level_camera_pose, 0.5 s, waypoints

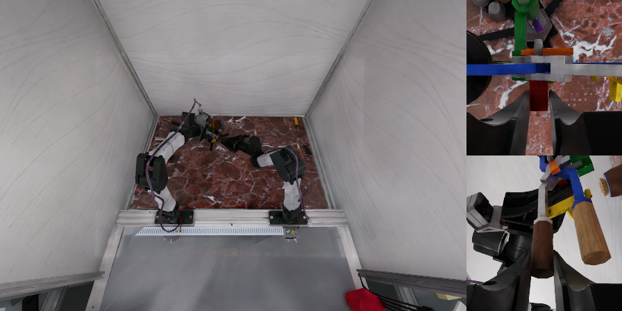R -41 786 567, -84 4 53, -20 91 -38, 20. L -172 812 620, 37 69 62, 85 3 -53, 16. Camera 964, 1 86 51, 100 -1 0
R490696392416504553480591462020 L457703405537569562585503447016

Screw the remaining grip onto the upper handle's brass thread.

R490697392415503553480590462038 L458703405537569562585503447000
